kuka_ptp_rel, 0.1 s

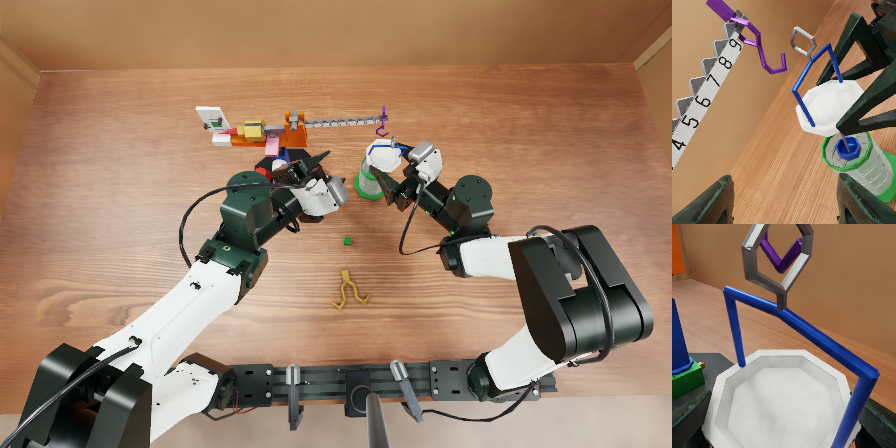R joints 13 105 31 69 -30 -4, 404 -77 154, 74 67 -8, 67 -74 2, 66. L joints -24 80 35 30 21 42, 355 32 212, 69 -69 -23, -66 -47 -59, 51. Camera 61 25 785, 32 0 -95, -2 -100 -1

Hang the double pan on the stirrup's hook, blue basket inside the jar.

R: PTP_REL {A1 -0.08, A2 -0.29, A3 0.52, A4 -1.28, A5 -0.09, A6 0.12}
R: GRIP(53.3)
